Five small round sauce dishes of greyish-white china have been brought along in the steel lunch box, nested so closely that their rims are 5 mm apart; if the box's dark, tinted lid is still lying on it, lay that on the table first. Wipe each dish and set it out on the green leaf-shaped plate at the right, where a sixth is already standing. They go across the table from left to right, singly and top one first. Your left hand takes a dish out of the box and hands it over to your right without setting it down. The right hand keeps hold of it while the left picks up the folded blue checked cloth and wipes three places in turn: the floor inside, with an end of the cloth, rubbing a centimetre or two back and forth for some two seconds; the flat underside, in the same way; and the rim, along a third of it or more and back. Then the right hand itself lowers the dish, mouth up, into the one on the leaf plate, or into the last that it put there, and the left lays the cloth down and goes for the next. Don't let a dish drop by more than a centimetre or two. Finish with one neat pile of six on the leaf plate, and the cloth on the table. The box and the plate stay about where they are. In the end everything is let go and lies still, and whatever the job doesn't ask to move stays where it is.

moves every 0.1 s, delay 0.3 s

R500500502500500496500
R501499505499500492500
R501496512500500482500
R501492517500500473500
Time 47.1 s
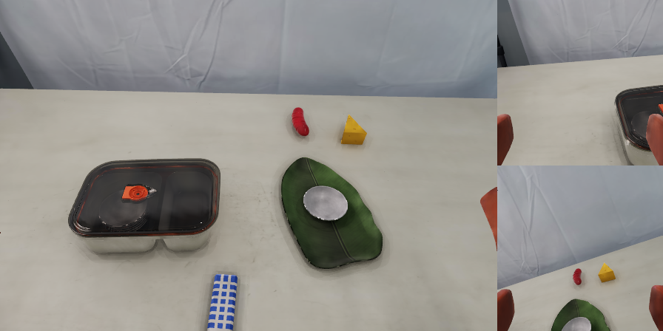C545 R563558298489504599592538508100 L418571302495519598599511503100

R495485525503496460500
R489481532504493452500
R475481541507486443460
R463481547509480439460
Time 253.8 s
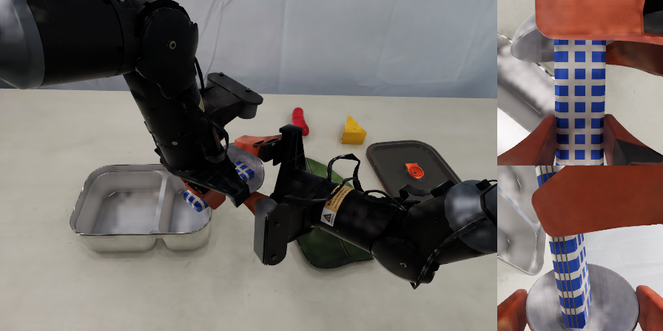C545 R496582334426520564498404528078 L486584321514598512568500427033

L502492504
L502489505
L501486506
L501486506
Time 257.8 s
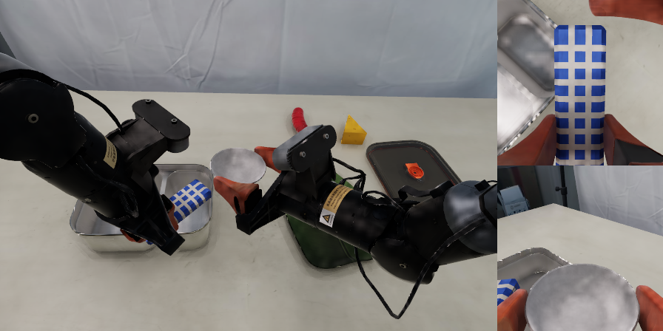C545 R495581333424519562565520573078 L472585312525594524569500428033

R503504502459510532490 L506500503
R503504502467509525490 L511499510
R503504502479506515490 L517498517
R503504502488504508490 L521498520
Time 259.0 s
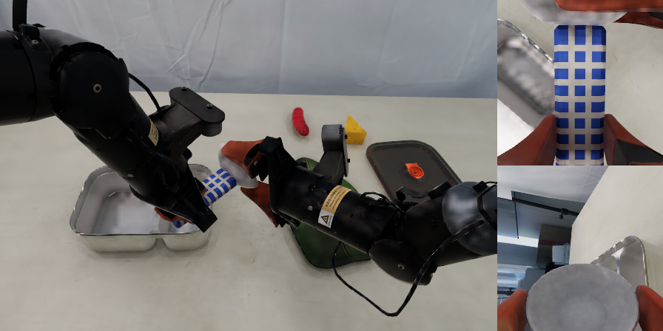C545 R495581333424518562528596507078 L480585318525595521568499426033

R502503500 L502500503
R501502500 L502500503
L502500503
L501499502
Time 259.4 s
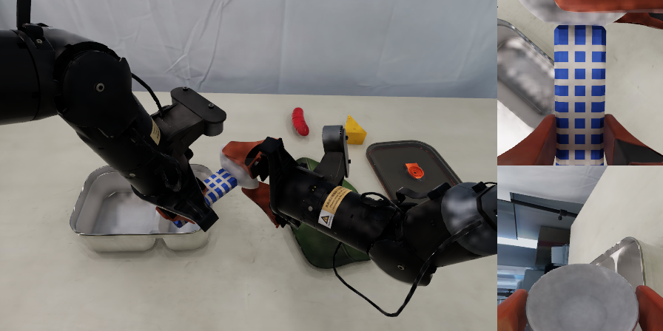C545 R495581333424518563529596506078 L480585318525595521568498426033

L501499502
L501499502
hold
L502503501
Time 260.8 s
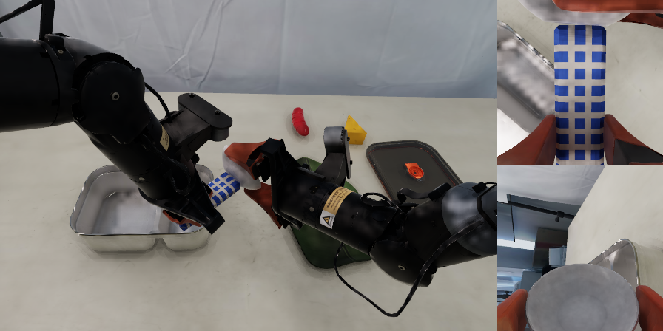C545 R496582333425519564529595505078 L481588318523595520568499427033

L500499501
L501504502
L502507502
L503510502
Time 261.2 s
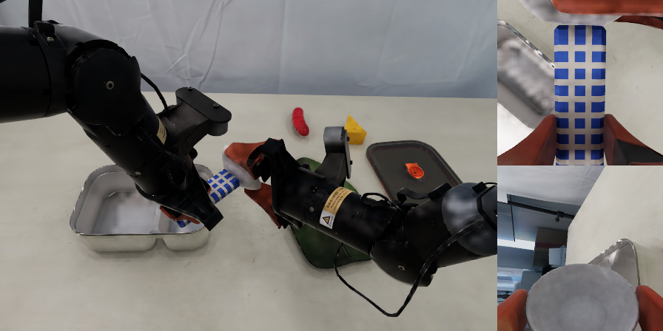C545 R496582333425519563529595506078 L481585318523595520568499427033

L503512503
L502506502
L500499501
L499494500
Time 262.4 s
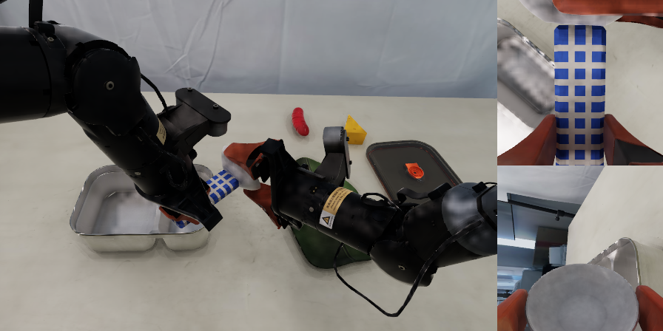C545 R495582333425519563529595506078 L481586318523595519568499427033

L504512503
L499509499
L494506494
R500500500501500499490 L486503486
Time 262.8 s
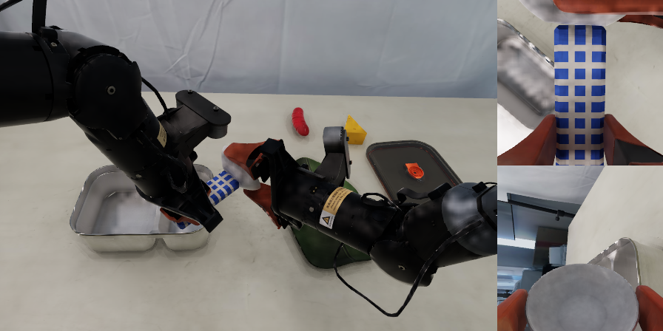C545 R495582333425519563529595506078 L481587318523595520568499427033

R500500500502500498490 L478500479
R500500500512498490490 L476496481
R501500501520496483490 L477492486
R501500501533493472490 L481488494
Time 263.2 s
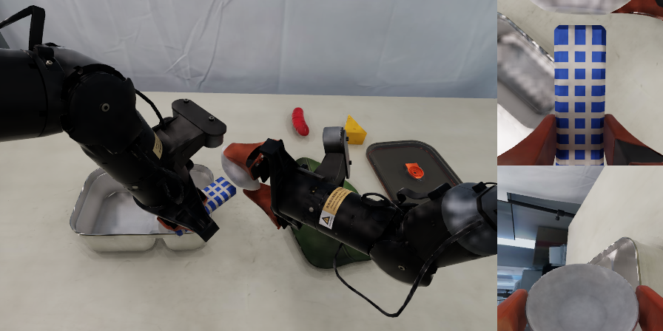C545 R495582333425519563530595506078 L479589316524595521568499427033

R501500501542491465490 L484486497
R502501502550489459490 L487486499
R502501502555488455490 L490483501
R502501502555488455490 L492486501
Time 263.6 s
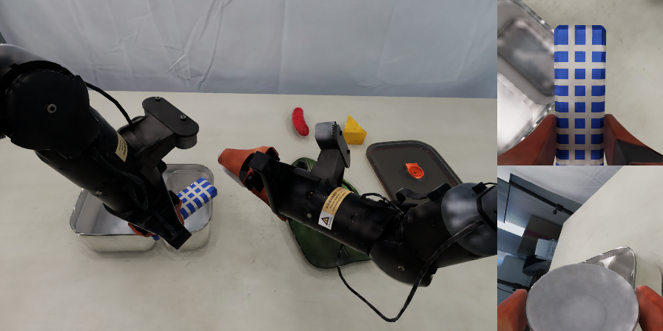C545 R495582333424520563547583530078 L473585314524594523568500427033

R502501502553489456490 L494489500
R502501502544491463490 L497494499
R502501502537492470490 L499498499499501501490
R503501502523495481490 L503500501498500502490
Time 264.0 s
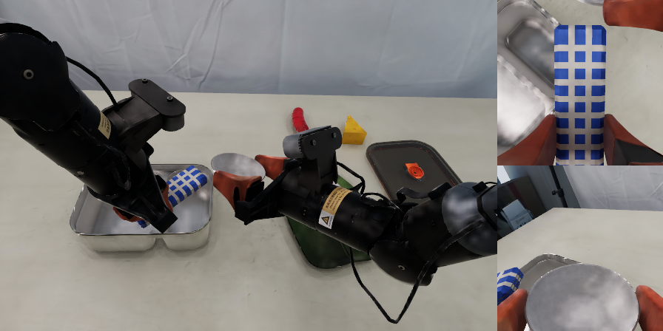C545 R495582333424520562566523572078 L470581315524595522568500427033

R503501502513498489490 L505502503497500502490
R503501502505500495490 L506505504496500503490
R503501502 L506506504495501504490
R502501502 L505505502496501504490
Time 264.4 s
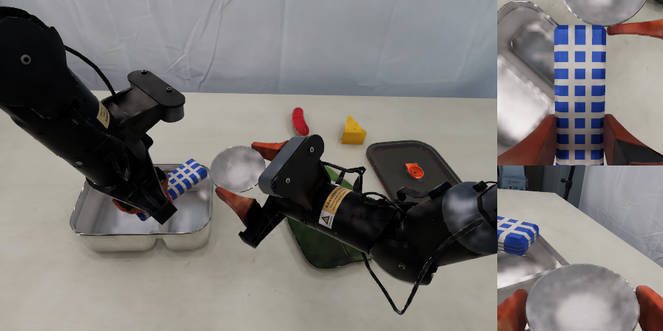C545 R495582333425520562557473578078 L471579316524595522568500427033

R502501502 L503504500497501503490
R502501502 L501504498498500502490
R502501502 L499504497
R502501502 L498503497
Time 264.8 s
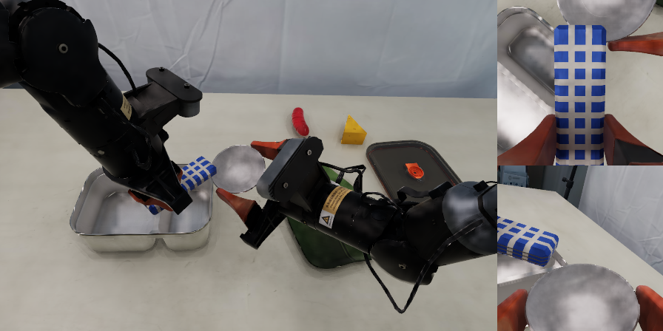C545 R495582333425520562556470577078 L474580319521596519568499427033

R502500502 L498503497
R502500502 L498503497
L498503497
L498503497
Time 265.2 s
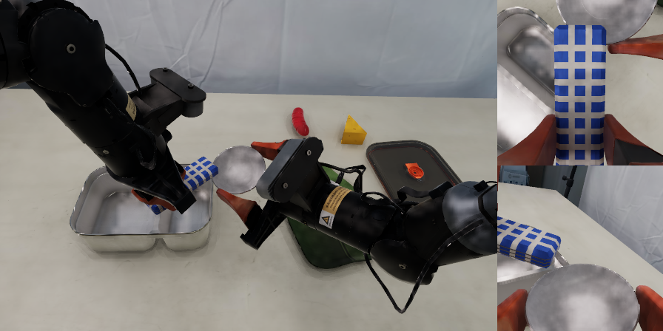C545 R495582333425521562556469577078 L474580319521596519569500427033

L499502497
L499502498
L499502498
hold
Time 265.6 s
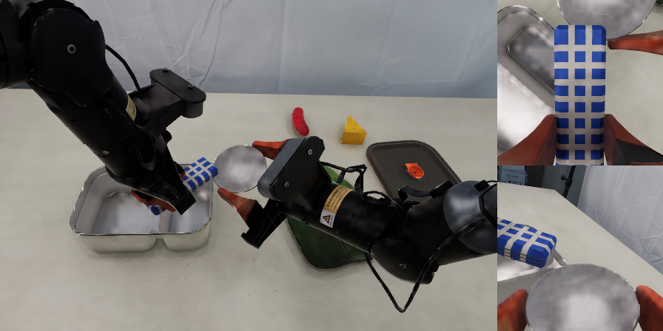C545 R495582333425521563556469577078 L474580319520596519569499427033

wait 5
L501504501
L502508502
L503511503
L504512505
L505507508
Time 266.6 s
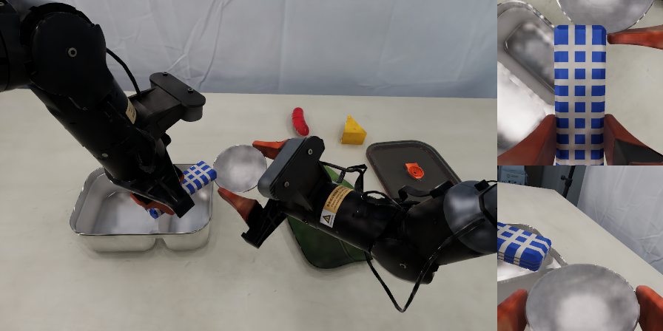C545 R495582333425521563556469577078 L473582318520597517569499427033

L505502510
L507498514
R498498499 L510494519
R497498497 L514491524
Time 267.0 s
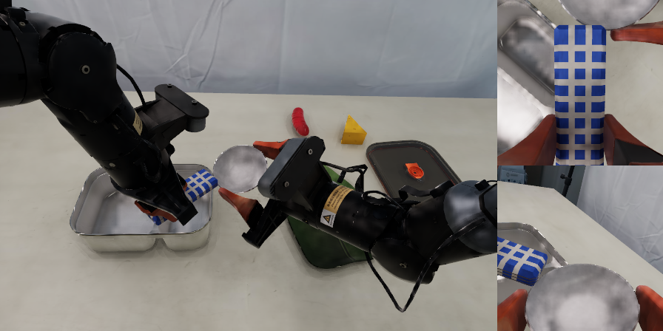C545 R496583333425522563556469577078 L474585318519597516569499427033

R495498496 L516489528
R493498494501497501490 L520487530502499497490
R491497492501496501490 L523486532503499497490
R494497494501497501490 L520489526502499498490
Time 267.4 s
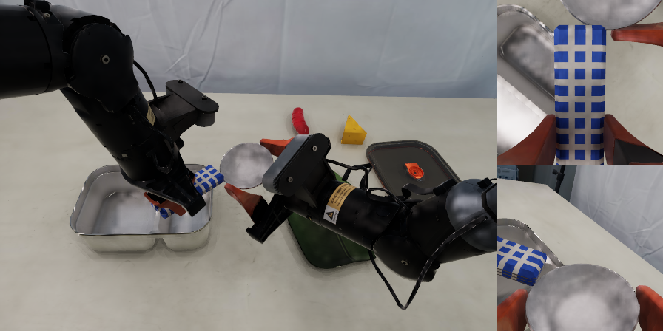C545 R498583335428522566559470575078 L476585321517597514567499426033

R498498498 L517492520
R499498499 L511495514
R500498500 L508497511
L503500504
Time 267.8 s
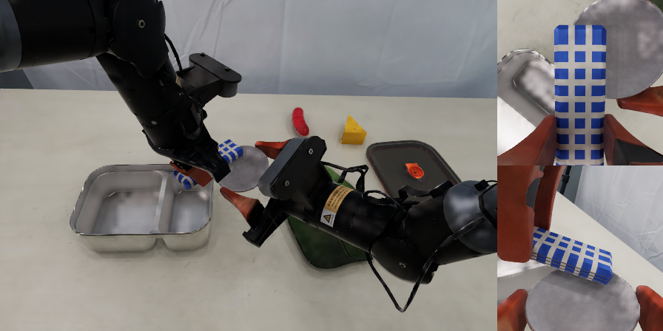C545 R496583334426522564557470576078 L483581330519597517567500426033

L500502500
L494505493
L489508488
L484510482
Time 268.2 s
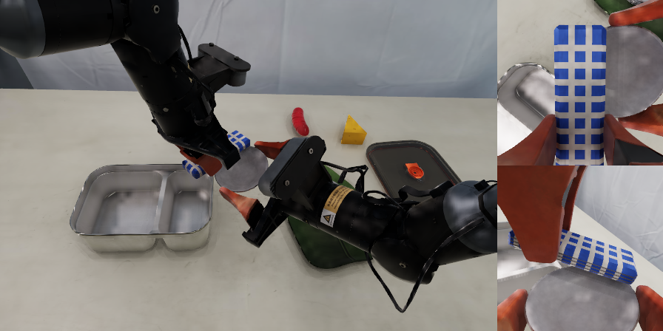C545 R496583334426522564557470577078 L485580333520597517567499426033

R502498502 L480512478
R503498503 L479513475
R502499503 L480513474
R502499503 L483512475
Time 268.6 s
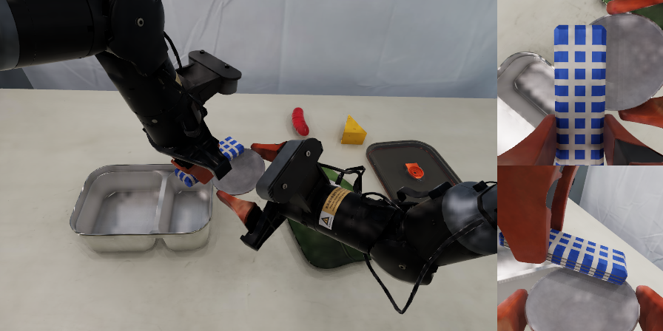C545 R495583332425522562555470578078 L482581329520596518568500427033

R502499503 L485511477
R502499502 L486508481
R502499502 L487505482
R503500502 L486502482
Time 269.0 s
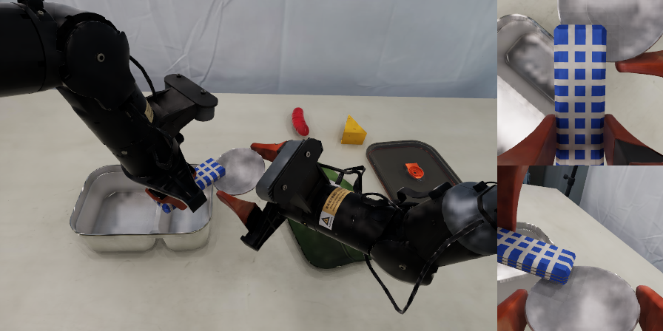C545 R495583332425521562555469577078 L475584321520596518568500427033

R504502502 L484499482
R514509502495502499490 L485496482
R523512503492502499490 L485497480500499498490
R537515503488503499490 L486507477499499499490
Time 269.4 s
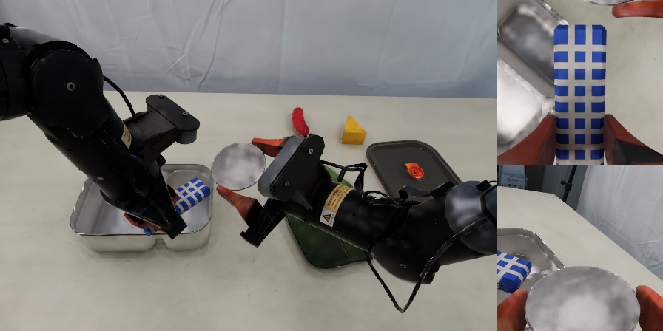C545 R495581333425519563556468576078 L470587315518597517568500427033

R546520500485503498490 L488516476
R555524500482504497490 L489525475499499500490
R561528500480505497490 L491530475
R562533500479505497490 L493534478
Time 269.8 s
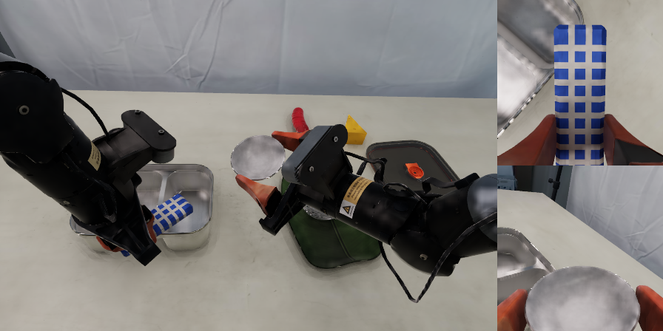C545 R504580337427519566561474575078 L465588307517597515568499426033

R562537499479505498490 L494536481502499498490
R554541498481504498490 L497532488
R548545497482503498490 L499528493502498498490
R533542496485501498490 L502521498502498498490
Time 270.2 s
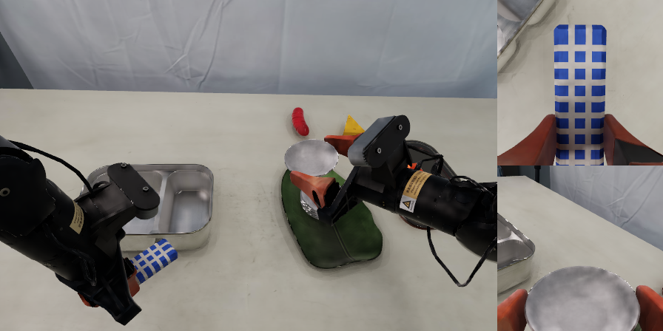C545 R524583340432529568567488573078 L460600297515598513567499426033

R523537497489500498490 L503516501501498498490
R510529496493499499490 L504508503
R504523495495499499490 L503503503
R500517494496498498490 L503500503
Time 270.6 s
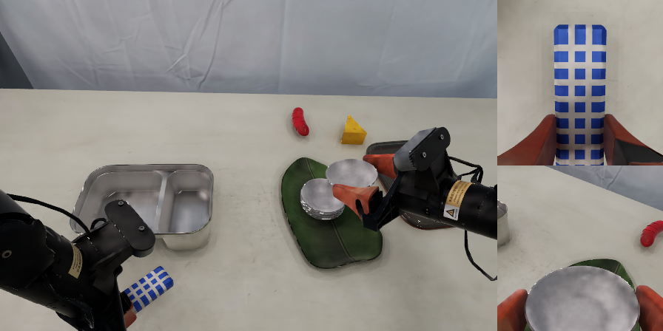C545 R539593340436539566571498570078 L459609294515598513567500426033

R500514495497499498490 L503500502
R500513495497499498490 L503500502
R500513495497499498490 L503500502
R500512495496499498490 L502500502
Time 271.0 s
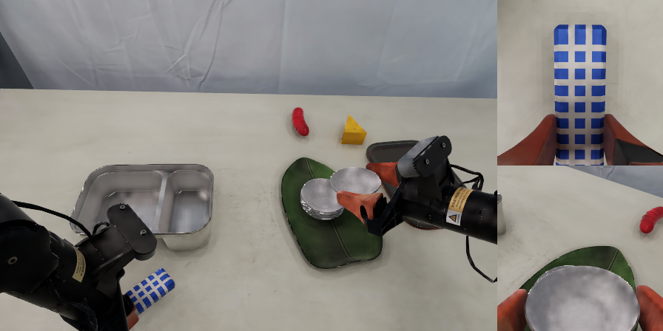C545 R541597340435540565571501570078 L459610294516598514568500426033

R500512495496499498490
R500511495496500498490
R500509496497500498490
R500507497
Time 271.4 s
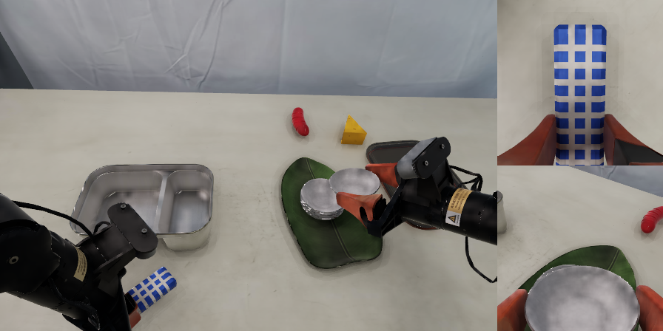C545 R541597340435540565571501571078 L460610294517598514568499427033

R499504497
R499502497
R498501498
R498500498
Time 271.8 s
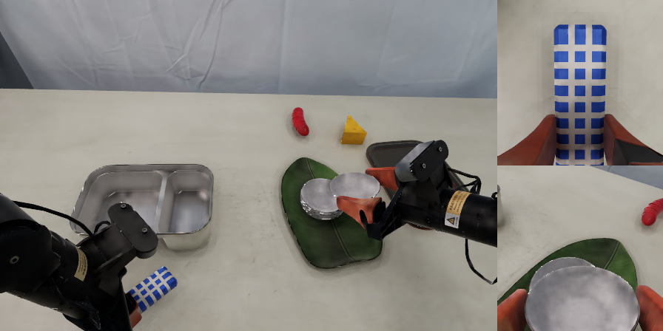C545 R542599340436542564571501570078 L460610295517597514568499427033

hold
hold
hold
hold
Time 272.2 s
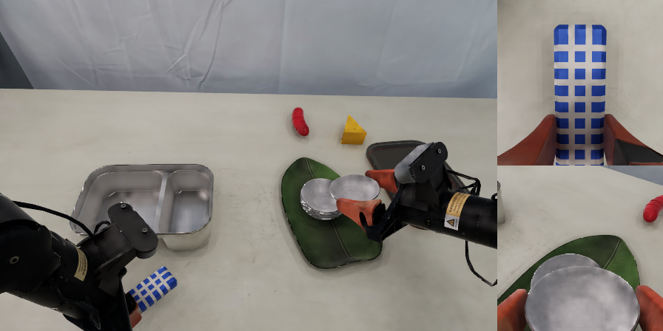C545 R542600339436543564571502570078 L460610295517597514568499427033

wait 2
R497499503
R493499505
R487501511
R482502516 L500501500
R482507520 L500506500
R483511520 L500510500
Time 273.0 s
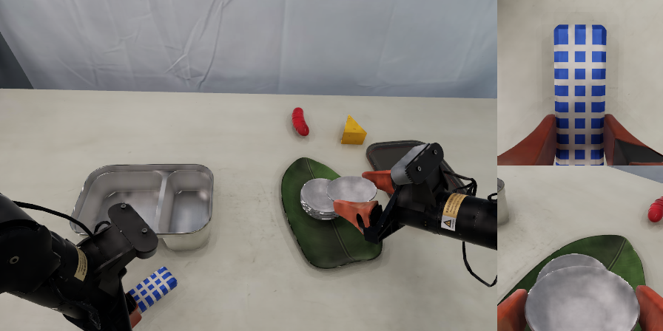C545 R540600339435543563570502571078 L460610294517597514568499427033

R489513516 L500515500
R495514512 L500517500
R499510509 L501517501
R500506507 L501515501
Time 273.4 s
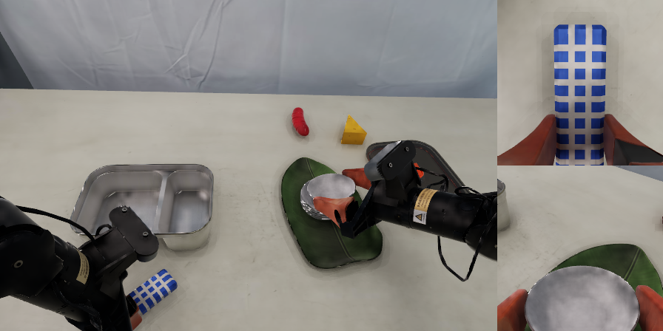C545 R533603343435544562570502572078 L459612294517598514568499427033

R500501507502501502490 L501510501
R500498507502501502490 L501506500
R500498506502501502514 L501502500501500500520
R500498506502501501512 L501501500501500500520
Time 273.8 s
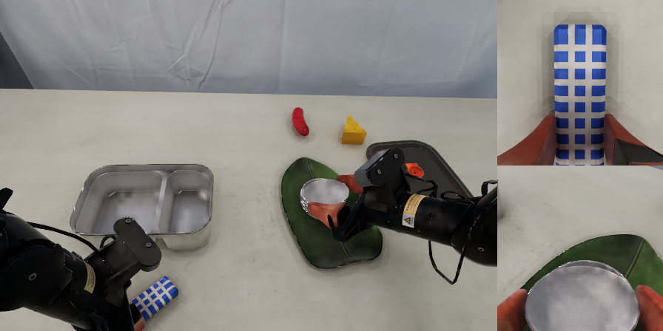C545 R532608343436545562570502571078 L459618294517598514569499427033

R500498506502501501508 L501500499500501500514
R501498506
R501498504
R500499503
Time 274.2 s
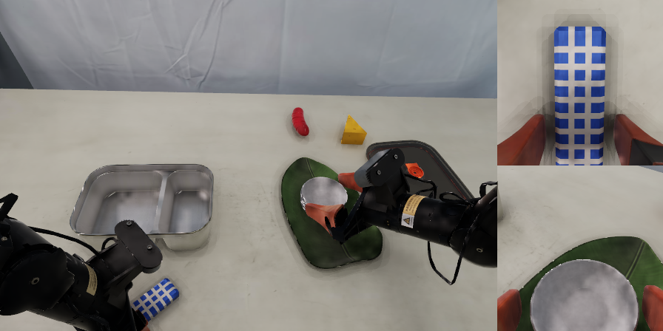C545 R532607344436544563570502571089 L459619295517597515569499428051

hold
hold
hold
R500495500 L499494500
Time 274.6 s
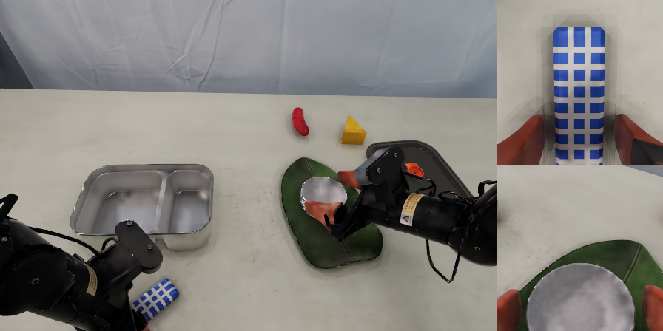C545 R532607345436543563571501571089 L460619295517597515569499427052

R500491499 L499488500
R502479501500502500500 L500474500
R503469503500504500500 L501462502
R506462506499509500500 L501452503
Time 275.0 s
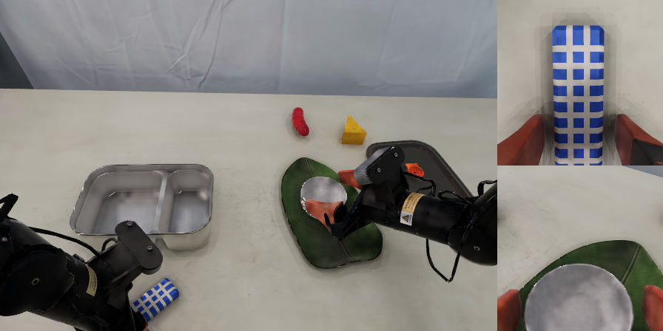C545 R532607345436543564571501570089 L459618294517598514568499427052

R507460509498513499500 L499448503
R510462511498517499500 L498452503
R512464514498521500500 L498458502
R513470514499520500500 L498472502
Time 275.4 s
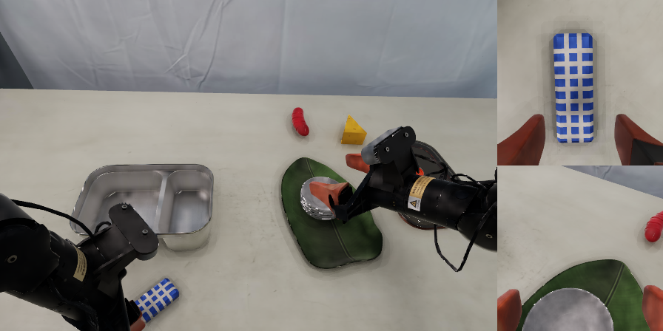C545 R533597347440541568575500566089 L460607294517598513567498426052

R512474513499518500500 L498482502
R509482508499512500500 L498490503
R506489504499507500500 L498493503
R504494501500503500500 L499494504502498500500
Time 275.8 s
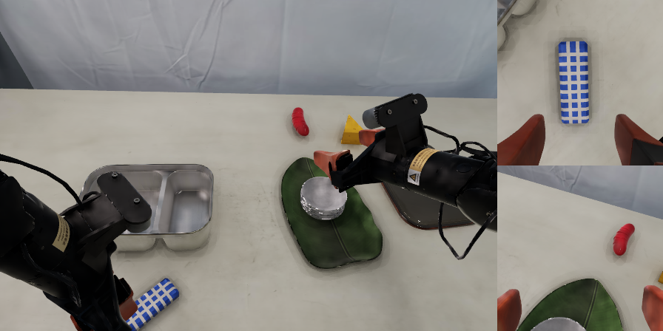C545 R536586352454542578587501550089 L460596294517598513567498425052

R502496500 L499494504502498499500
R501496500 L499494504502498499500
R501496500 L500494504
R501496499 L500495503
